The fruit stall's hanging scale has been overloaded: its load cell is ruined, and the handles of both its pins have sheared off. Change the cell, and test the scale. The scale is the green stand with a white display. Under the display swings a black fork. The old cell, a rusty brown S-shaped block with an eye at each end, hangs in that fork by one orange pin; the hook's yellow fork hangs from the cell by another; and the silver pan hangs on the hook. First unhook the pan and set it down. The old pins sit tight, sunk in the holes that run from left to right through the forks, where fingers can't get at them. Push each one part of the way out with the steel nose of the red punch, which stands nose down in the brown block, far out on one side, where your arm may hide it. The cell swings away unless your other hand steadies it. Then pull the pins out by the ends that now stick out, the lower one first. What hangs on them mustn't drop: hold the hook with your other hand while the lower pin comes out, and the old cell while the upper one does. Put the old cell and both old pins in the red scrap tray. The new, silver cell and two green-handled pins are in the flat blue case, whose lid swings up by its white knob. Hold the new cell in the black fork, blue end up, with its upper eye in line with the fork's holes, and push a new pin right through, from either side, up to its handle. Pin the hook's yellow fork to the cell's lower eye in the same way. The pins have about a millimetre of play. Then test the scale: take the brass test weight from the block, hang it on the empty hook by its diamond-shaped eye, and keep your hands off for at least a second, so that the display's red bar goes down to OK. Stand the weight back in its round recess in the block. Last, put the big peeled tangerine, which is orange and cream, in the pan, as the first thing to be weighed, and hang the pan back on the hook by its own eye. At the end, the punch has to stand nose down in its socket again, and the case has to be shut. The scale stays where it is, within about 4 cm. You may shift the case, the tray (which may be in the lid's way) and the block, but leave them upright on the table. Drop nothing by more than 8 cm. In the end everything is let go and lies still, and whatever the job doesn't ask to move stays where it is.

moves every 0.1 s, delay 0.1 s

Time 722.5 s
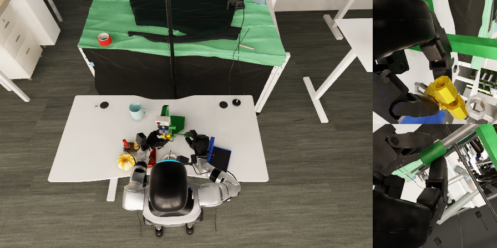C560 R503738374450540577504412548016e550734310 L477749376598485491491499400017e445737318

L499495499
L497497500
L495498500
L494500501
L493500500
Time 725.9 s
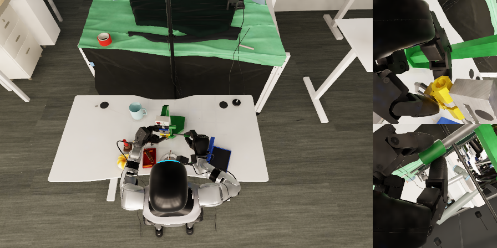C560 R502737374449539577505412548016e550734310 L474743376597524492492499400017e435736314

R497500500500498502490
hold
hold
hold
hold
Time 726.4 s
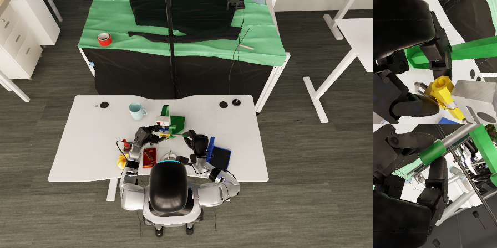C560 R501737374446537576505412547016e549734311 L474743377597524492492498400017e435736314

hold
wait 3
R498500500
R496500500500500501490 L500499499501499500490
R495500500
R495500500
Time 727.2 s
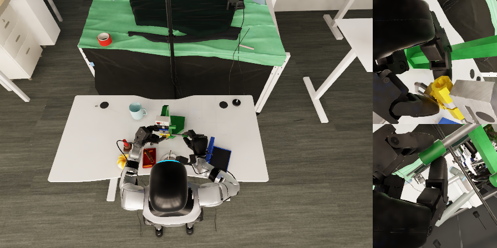C560 R500737374446537575506412547016e549735311 L474743377597525492492499400017e435736314

R494500501
R493500501
R493501501
R493501501
R495500500
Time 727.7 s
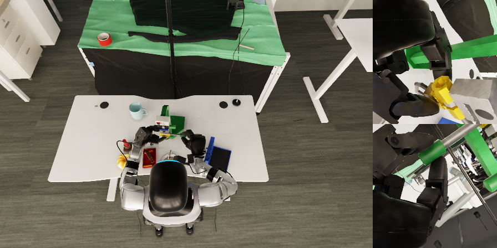C560 R498737375446537575507412548016e547736312 L474743376597525492492499400017e435736314

R498500500
R499500499
hold
R497499499500502498490 L500500501
R496498498500504496490 L500501501499500499490
R494498499500503497490
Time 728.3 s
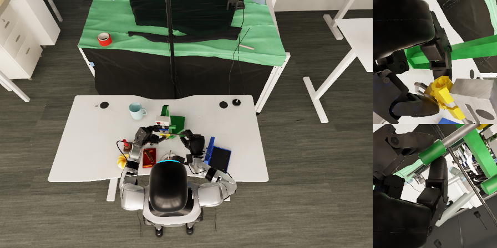C560 R497738375447538576506412548016e546736312 L474743376597525492492499400017e435736313

R492498499
R492498500 L502499501
R492499500 L502499501
R491499500
R491500500
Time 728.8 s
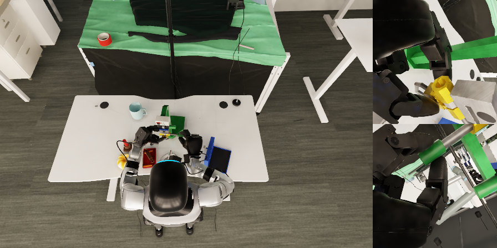C560 R494737375450539577506412548016e544737313 L474743377597524492492499400017e435736314

R491500500
R491500500
R491500500
R489499499
R487499499 L501499499
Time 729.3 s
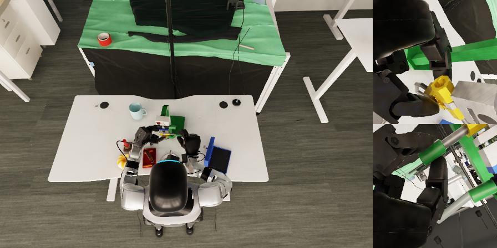C560 R492737375451539578506412547016e541738315 L474743377597524493493498400017e435736314

R488500499
R490500500
R491500500
R491500500
R491500500
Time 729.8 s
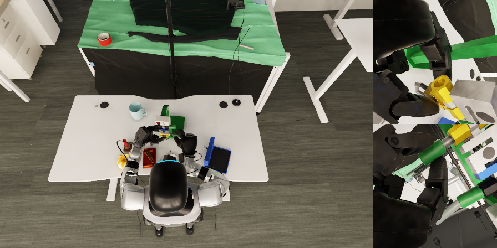C560 R488737375450539578506412547016e538738316 L474743377597524492492498400017e435736314

R490500500
R491500499
R491500499
R490500499
R490500500
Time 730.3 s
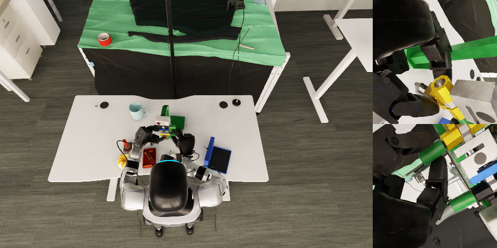C560 R485737376451539578506412547016e536739317 L474743377597524492492499400017e435736314

R495500499
R499500497
R499500497 L502500499
R498500497
R497500498
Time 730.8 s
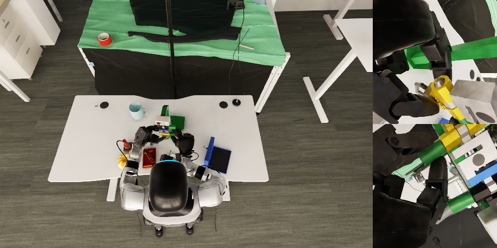C560 R485737376451539578505412547016e535739317 L474743377597524492492499400017e435736314

R497500498
R497500498
R497500498
R497500498
R498500498
R498500498
R498500498
R498500499
R498500499
R498500499
R498500499
R498500499499499500531 L500500500500500500527
R498500499499499500531 L500500500500500500527
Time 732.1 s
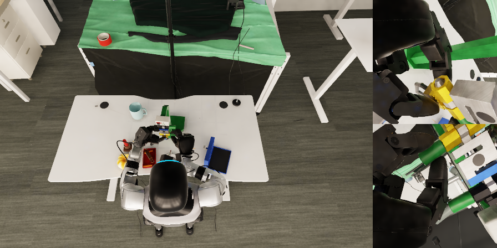C560 R485737376451539578505412547017e535739317 L474743377597524492492498400017e435736314

R499500500500500500524 L500500500500501500521
R507500504501504499516 L498501500500500501514
R507501504501504499511 L498501501500500501510
R506500503500503499509 L498501500500499501508
R504500502500501499507 L498501500500500500507
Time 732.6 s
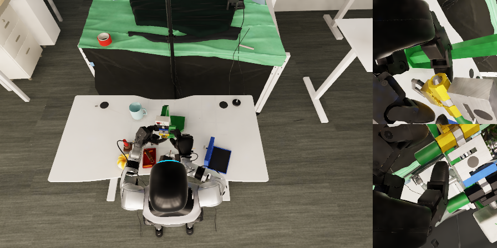C560 R483737375449539577505412548035e535739317 L474743377597524492492499400032e435736314

R501500501500500500506 L499501500500500500506
R500500500500500500505 L499501500499500500506
R500499500500500500505 L499500500500500500506
R511498495500500500505 L484499502501501504505
R521496490500499501505 L470497504503502508505
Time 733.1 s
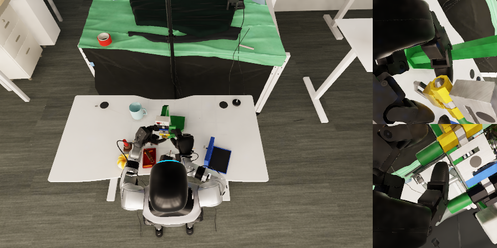C560 R484737375450539577505412548036e535739317 L474743377597524492492499400034e435736314

R519495490500499501505 L471497504503501507505
R521497492497492505505 L479500503505502510505
R529502494494485508505 L483505503506504514505
R535504495492481511505 L482508504508505519505
R532503496492479513505 L483510503508505520505
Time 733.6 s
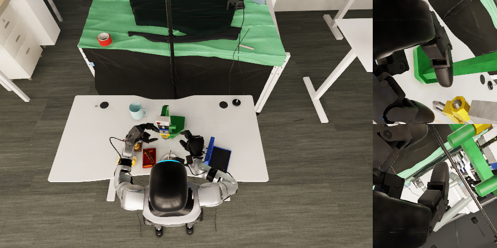C560 R497738372442541570502414552036e548734312 L463743378591541490487503401034e429732315

R533504497492479513505 L483510502508505520505
R535505498492480513505 L483509503508505520505
R538505498490481513505 L482508503508505520505
R540505499490482512505 L482509503508505520505
R536506499486492506505 L482509503507505520505
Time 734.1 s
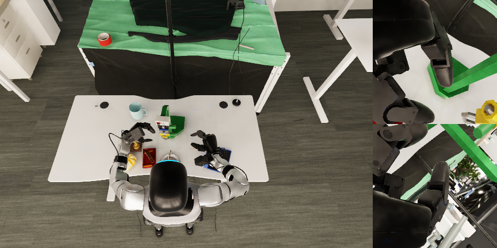C560 R511742371417539541496423563037e558726310 L455748378573568489477509403034e426728317

R531508498483501499505 L482509503508505520505
R521509498481507494505 L481508503508504520505
R514509500481510493505 L481508503508504520505
R510509500481513491505 L481508504508504520505
R509509500482514490505 L481508504508505519505
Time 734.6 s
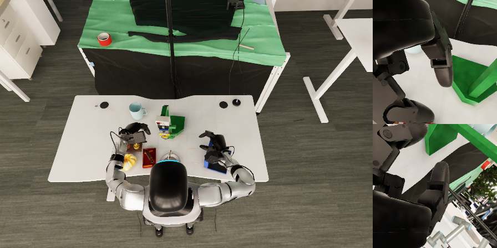C560 R521745370421552531493441580037e562719308 L448752379548588493466510406034e423725317

R508509499482514489505 L480508504508505519505
R508510499483515489505 L480508504509505520505
R507509500483515489505 L480507504509504520505
R507509500483515488505 L481507505509504520505
R508509499483515487505 L481506505509504520505
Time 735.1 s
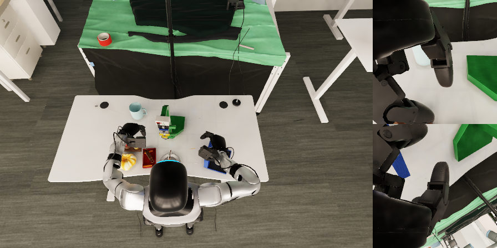C560 R522749369437572530501463593037e565713308 L440756380519598500456509411034e421722318

R509510498483515487505 L481506505508505520505
R509511497483515487505 L480506504508504520505
R508511497484513488505 L482506504508504518505
R508508498489510491505 L486503504507502513505
R508506499491509492505 L487504503505501510505
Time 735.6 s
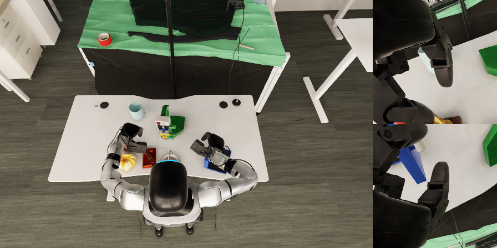C560 R523752369456587521513483598037e563712313 L433760381490599511446504416034e420721317

R507505499492508493505 L487503502504501509505
R506503501492508493505 L487503502504501510505
R507503500493508494505 L487503502504500509505
R507502501495507495505 L490502502503499506505
R508503501492509493500 L492500502502499503505
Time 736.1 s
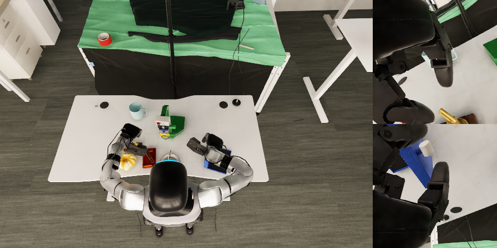C560 R523754368467593514521493598037e559714318 L430761381477596517442500418034e419720317

R507504501489511491500 L494499501501498501505
R508504501491510492500 L495499501501498501505
R510502500495507495500 L495498501501498500505
R508500501498504498500 L495498501501498500505
R504499502 L496499501501498500505
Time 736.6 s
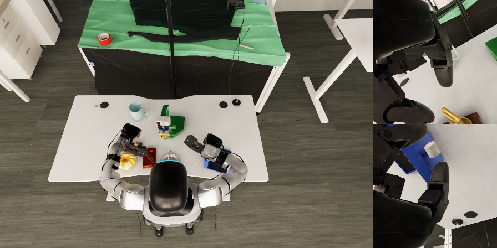C560 R524756367477597507529500596037e555717323 L429762381475595518442500418034e419720317

R504498502 L497499501501499500505
R503498502 L498499501500499500505
R502499502 L499500500500500500505
R502499501 L500500500500500500505
L500499501500500500505
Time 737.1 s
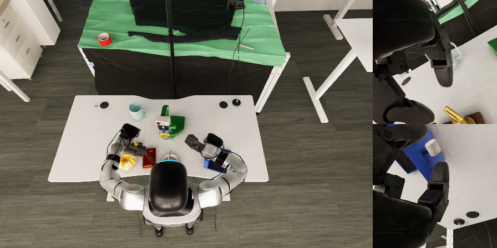C560 R525756368477597506530501595037e555717323 L428762381475595518443500418034e419720316

L500499500500500500505
L500500500500500500505
L501499501500500500505
L501500501500500500505
L501500500500500500505
L501500500500500500505
L501500500500500500505
L501500500500500500505
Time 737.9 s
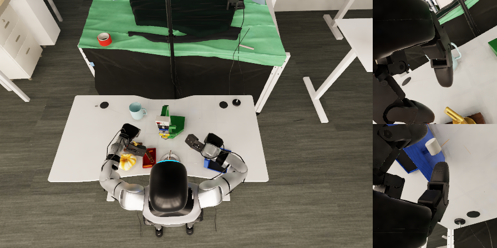C560 R525756368477597507531501595037e555717323 L428761381475595518443500418034e419720316

L501500500500500500505
R500509501 L501506500499499498493
R499515502500501499500 L500511499498497497493
R499519502 L499513499498496496500
R499517501 L499511500498496497500
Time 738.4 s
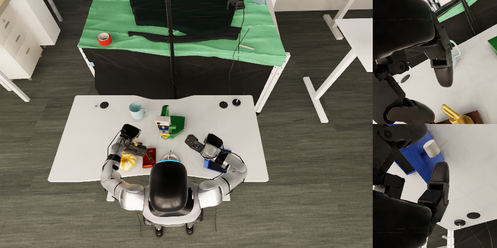C560 R525758368477597507531501595037e555717323 L428763381476596516445500416033e420721317

R501510501 L499511499498496497500
R500505501 L499510499498496497500
R500503500 L500508500498497497500
R500503500e501494502 L500509499498497497500
R499503500e501494503 L501508500498497496500
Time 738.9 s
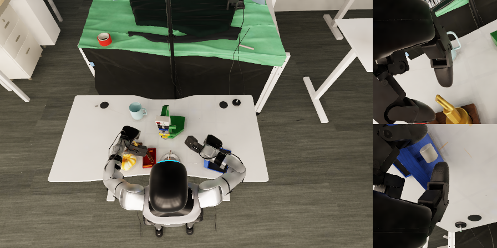C560 R525761369478597507532500595037e554719323 L428768381479597512450500414032e422723318

R500503499 L502507500499498497500
R500503498 L501505500
L501502500
hold
L502501499
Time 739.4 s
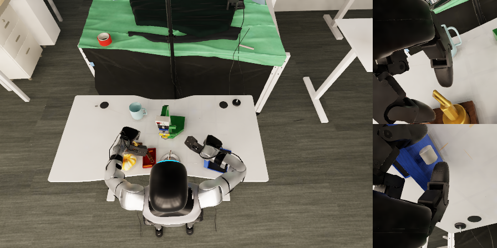C560 R525762368478597507532501595037e554718323 L428770381481598510452500412032e423723319

L502501499
L502500500
hold
hold
hold
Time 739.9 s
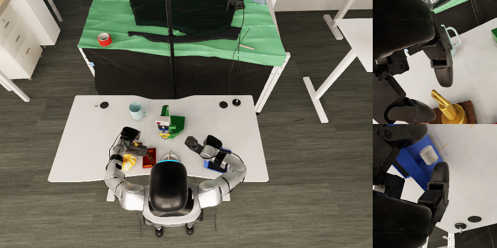C560 R525762368478597507532501595037e554717323 L428770381481598510452500412032e423723319

hold
R500499500500500500461 L500500500500500500469
R500499500500500500461 L500500500500500500469
R500500500500500500475 L500500500500500500481
R499500500500500500487
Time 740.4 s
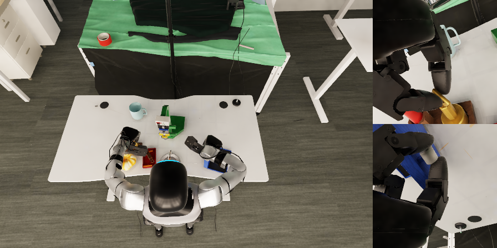C560 R525762368478597507532501595017e554717323 L428770381481598510452500412005e423723319

R499500500500500500487
R500500500500500500487
hold
R513495496 L502486499
R526491491500500499490 L503473497
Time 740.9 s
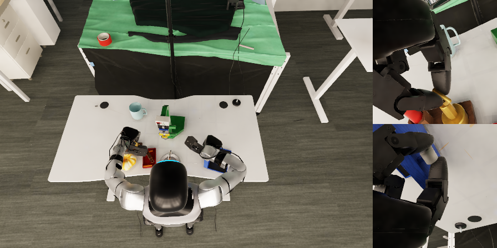C560 R526762368478597507532501595017e555717323 L428770381481598510452499412003e423723318

R522492492 L504474499
R516496493 L513475494502503499500
R516498493501498500490 L520477487501505499500
R523499491 L526473482502506499500
R514499495 L519478490503504499500
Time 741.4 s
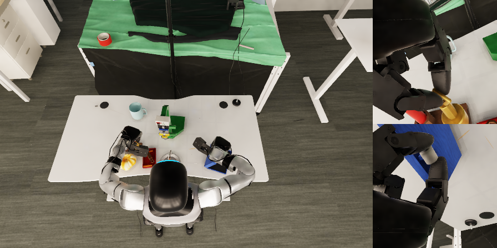C560 R537759365480598506533501594017e561711317 L433761376481598509448497415003e418722313

R515502495500499499490 L519478489503504499500
R519505494 L520477486502505500500
R526507492 L525474481502507500500
R518505495 L518480488502505499500
R517507495500499498490 L518481488502504499500
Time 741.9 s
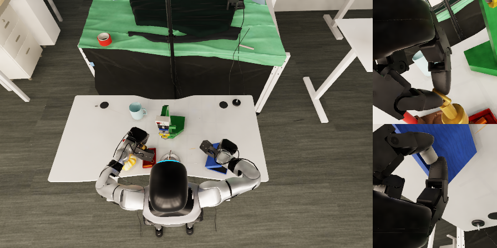C560 R544761362480598506532501595017e565707312 L444753369483598511440499420003e416722310

R521511494 L521480485502505500500
R527514492500500497490 L527476481502507500500
R519510495 L517482487502505500500
R516512496 L517484488502505500500
R518516495500500498490 L523482486502507500500
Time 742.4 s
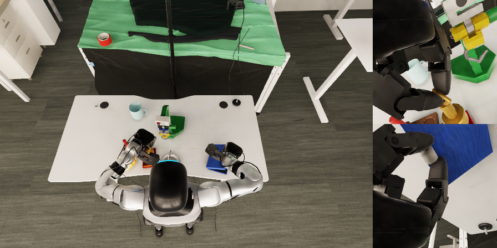C560 R551765359481598505531501595017e566706308 L453746362485598512432498426003e416722309

R520521494 L530478483503509500500
R514515496 L521485488502507500500
R511516497500500498490 L520488489502507500500
R512520496 L525488488502509500500
R514525495 L534485485502511500500
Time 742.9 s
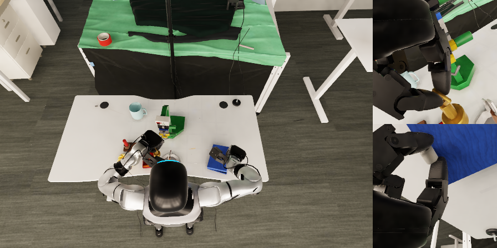C560 R557773358483598505532501595017e566709307 L464739356487598514423499436003e418723313

R509517496 L522490490502507500500
R506508497 L523493493502508500500
R503503497 L528494495502510501500
R503503496 L535493495502512500500
R503503496 L522497497501507501500
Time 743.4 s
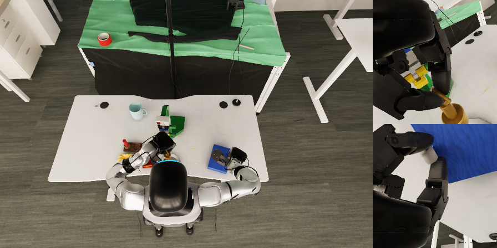C560 R559777358483598506531500595017e565712308 L478734352491598518413501451003e425724320

R503503496 L518500501500505501500
R503503496 L518500504501505500500
R503503496 L519500504502505500500
R503503496 L515500503502504500500
R503503496 L512499504502503500500
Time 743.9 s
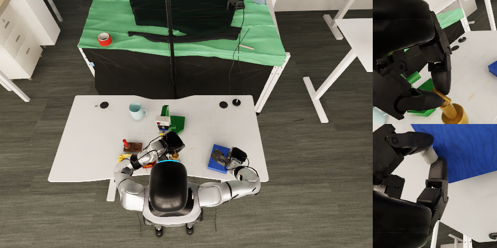C560 R559777358483598506531499595017e565712307 L487734351492598518408500460003e431723325

R502503496 L511499504502503499500
R503503496 L509499504
R503503496 L509499503501502499500
R503503496 L510498503501503499500
R503503496 L510498502501503499500
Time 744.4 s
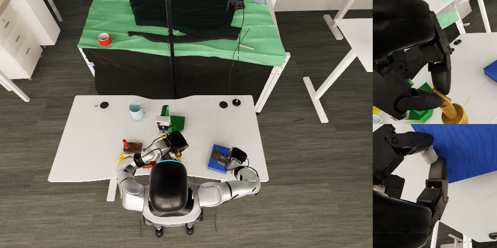C560 R559777358483598506531499595017e565712307 L491735353492598519407499464003e435723328

R502503496 L507498501
R502503496 L504498501
R503503496 L502498501
R503503496 L502498501
R503503496 L502498501
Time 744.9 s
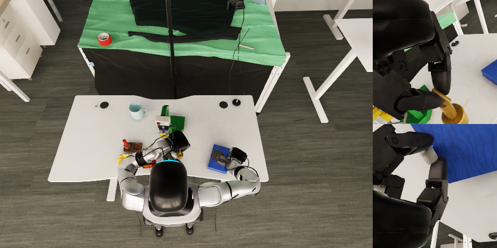C560 R559777358483598506531499595017e565712307 L493735353492598519406499466003e436723328

R502503496 L502498501
R502503496 L501498501
R503503496 L500498501
R503503496
R502503496
R502503496
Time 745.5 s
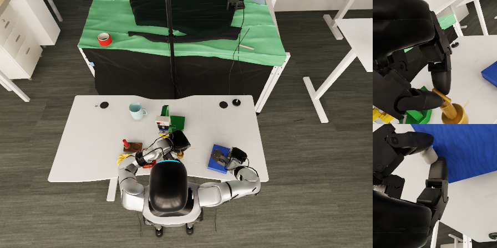C560 R559777358483598506531499595017e565712307 L493734353493598519406500466003e436723329

R503503496
R502503496498500499528
R503503496498500499528
R500484496498500500521
R497464498499499501515
R482462499500496509510
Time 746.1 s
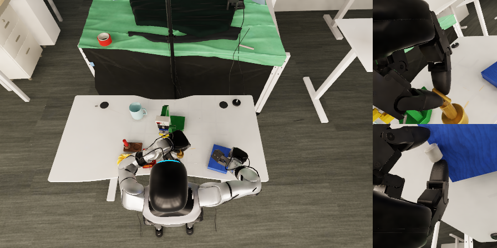C560 R561774357485599505531500595031e566710307 L493734353493598519406500466003e436723329

R468472501500493516508
R461480501500491520506
R460480502501490520506
R472486502501493514505
R472485502501493514505
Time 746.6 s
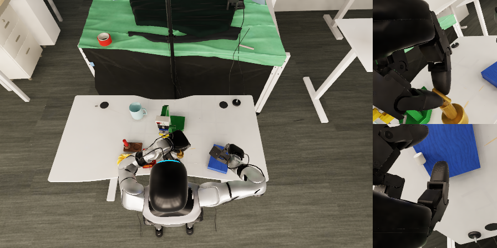C560 R549764356464593501520507598034e567702305 L493734353493598519406500466003e436723328

R468482502501492517505
R475485502502494513505
R474484502502493514505
R469482502501492516505
R475485501501494513505
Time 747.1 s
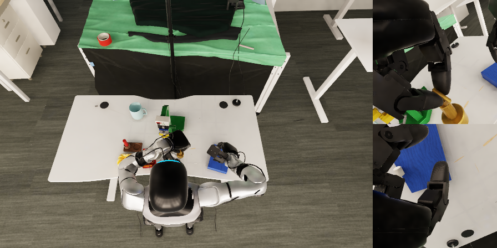C560 R537759356447585496508509599035e567701305 L493734353493598519406500466003e436723328

R473485502501493514505
R467483501501491517505
R474485502501493514505
R473484501502493514505
R468481501502492517505
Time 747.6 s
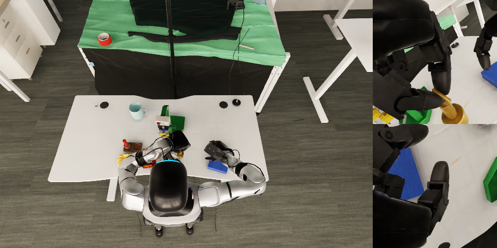C560 R526754355432572490496510599035e567702306 L493734353493598519406500466003e436723328

R474484502501494514505
R473483502501493515505
R468481502501492517505
R475484502502494513505
R475483502502494514505
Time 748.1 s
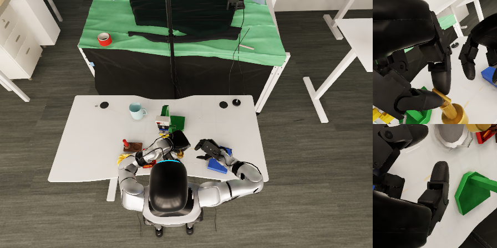C560 R514748355419556481483508598035e566706308 L493734353493598519406500466003e436723328

R471481501501492516505
R476483502501493514505
R479487501501495510500
R478491500502496509500
R476491499501496509500
